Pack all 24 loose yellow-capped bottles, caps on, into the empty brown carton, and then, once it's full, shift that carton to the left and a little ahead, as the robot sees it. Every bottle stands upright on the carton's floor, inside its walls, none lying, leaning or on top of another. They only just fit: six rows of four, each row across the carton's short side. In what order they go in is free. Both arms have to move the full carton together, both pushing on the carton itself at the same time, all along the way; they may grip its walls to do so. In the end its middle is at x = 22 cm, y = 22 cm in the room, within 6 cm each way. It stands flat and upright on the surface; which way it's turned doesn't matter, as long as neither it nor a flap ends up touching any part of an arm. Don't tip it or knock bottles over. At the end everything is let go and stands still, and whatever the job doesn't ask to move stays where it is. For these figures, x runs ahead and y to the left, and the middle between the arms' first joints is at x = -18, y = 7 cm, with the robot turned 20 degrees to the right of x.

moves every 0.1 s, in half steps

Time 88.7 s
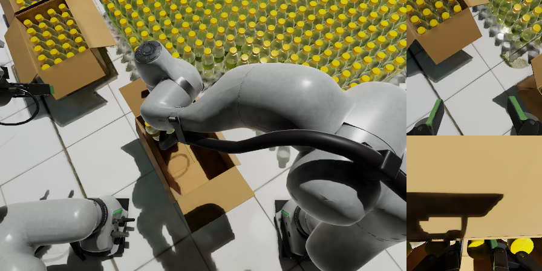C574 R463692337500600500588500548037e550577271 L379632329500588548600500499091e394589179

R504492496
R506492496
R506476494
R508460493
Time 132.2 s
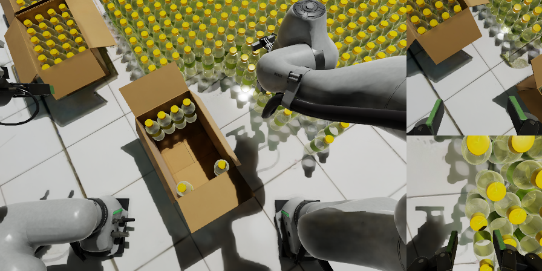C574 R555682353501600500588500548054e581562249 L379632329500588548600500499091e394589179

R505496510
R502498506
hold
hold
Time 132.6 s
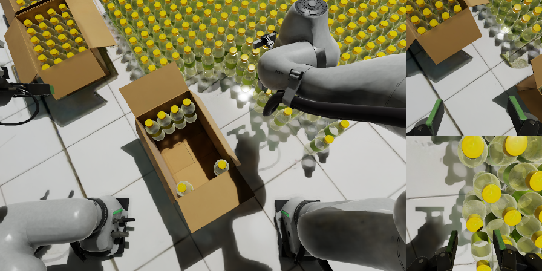C574 R556681354501600500588500548054e581562250 L379632329500588548600500499091e394589179

R498500498
R500500496
hold
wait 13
R500514500
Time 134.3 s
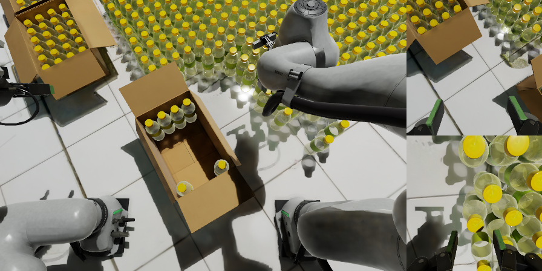C574 R555682354501600500588500548054e581562250 L379632329500588548600500499091e394589179

R498528504
R498538504
R497544508
R497544512
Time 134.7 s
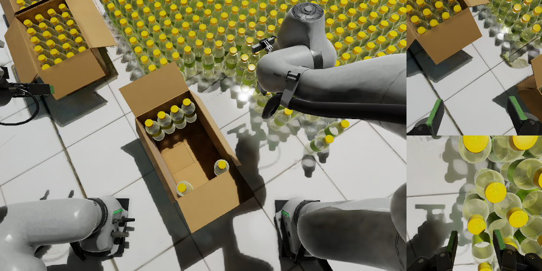C574 R556685353501600498588500548054e581563252 L379632329500588548600500499091e394589179

R495540514
R495536514
R497532514
R497528512
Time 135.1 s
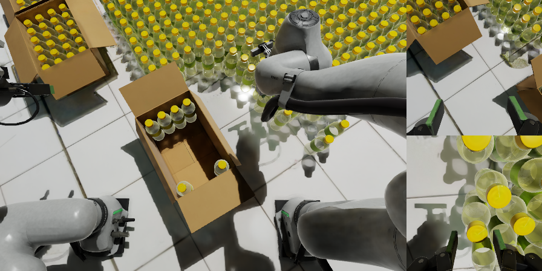C574 R556690353501600498587500548054e580563255 L379632329500588548600500499091e394589179

R497526512
R497520512
R497514512
R497510512506500502460
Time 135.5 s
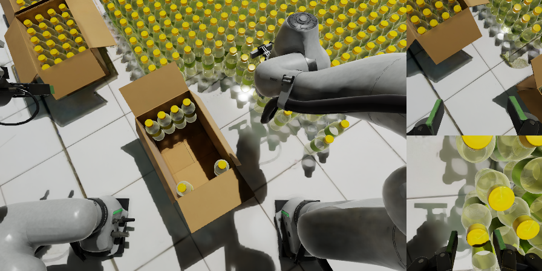C574 R556692352501600498587500548053e580564256 L379632329500588548600500499091e394589179

R497508512506500502460
R497508512504500502460
R497508512504500502460
R497506510504500500466
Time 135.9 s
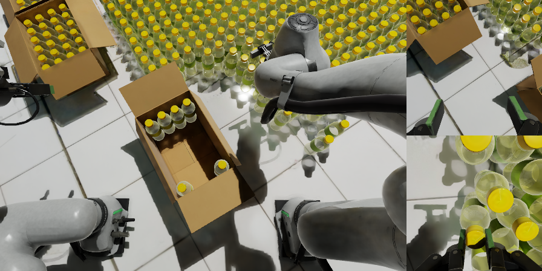C574 R556692353501600499587500548030e580564256 L379632329500588548600500499091e394589179

R497506508502500500470
R498506506502500500470
R498506504500500500470
R500506502
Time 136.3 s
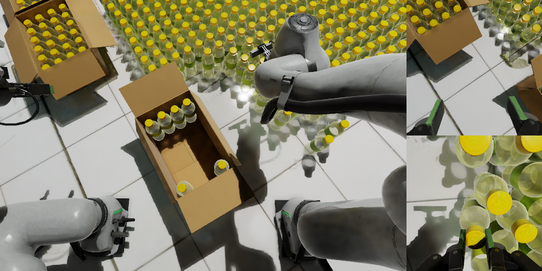C574 R555692354500600500587500548030e580563255 L379632329500588548600500499091e394589179

R500506500
R500506500
R500506500
R500488496
R500470494
R497438488
R491404481
R476366462
R459338443
R461364447
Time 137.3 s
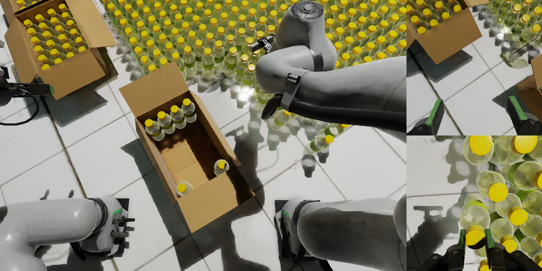C574 R553680352501600500587499550030e581562248 L379632329500588548600500499091e394589179

R446370428
R435376414
R422376399
R437400416
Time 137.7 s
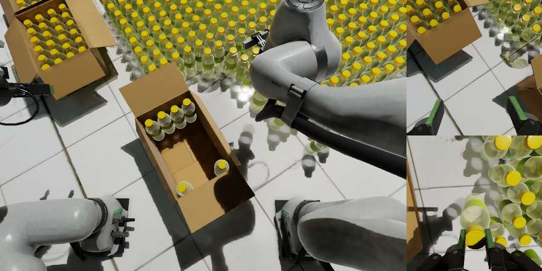C574 R545666342501600500587499550030e582561235 L379632329500588548600500499091e394589179

R435398412
R434396406
R423386393
R439404414
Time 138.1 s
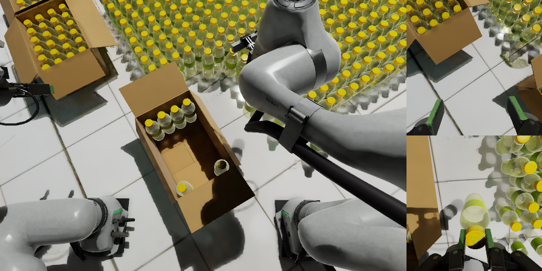C574 R535655332501600500587499550030e584562226 L379632329500588548600500499091e394589179

R436398410
R434394406
R423384393
R439404414
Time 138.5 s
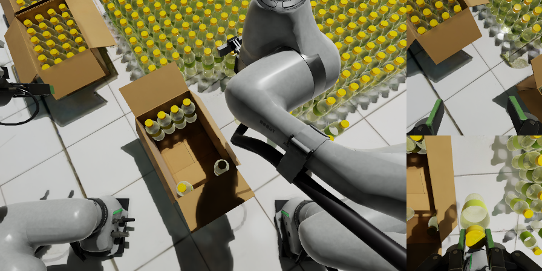C574 R525644321501600501587498550030e586564218 L379632329500588548600500499091e394589179

R438400408
R447408415
R445410414
R443416414
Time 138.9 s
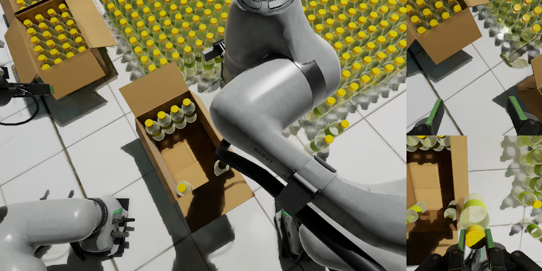C574 R517635311501600501587498550030e587565214 L379632329500588548600500499091e394589179

R443426412
R442448408
R440468406
R442486404
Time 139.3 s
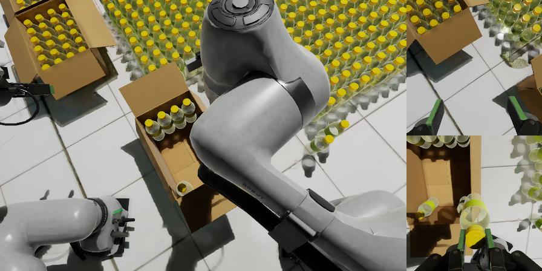C574 R507631301501600501587499550030e588565212 L379632329500588548600500499091e394589179

R442494404
R444498404
R446502406
R446506408
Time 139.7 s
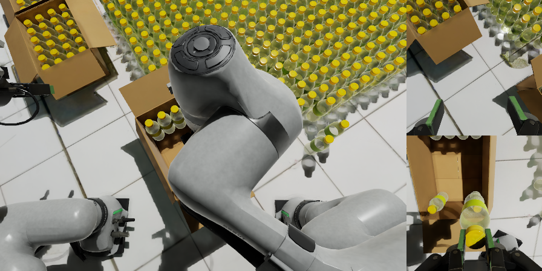C574 R499634290502600500587498550030e587566211 L379632329500588548600500499091e394589179

R444506410
R458500433
R462498439
R463496446
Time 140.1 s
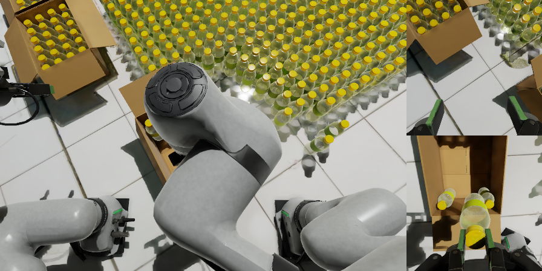C574 R492637281502600500587498550030e587566210 L379632329500588548600500499091e394589179

R463496446
R469494454
R473494458
R476494462
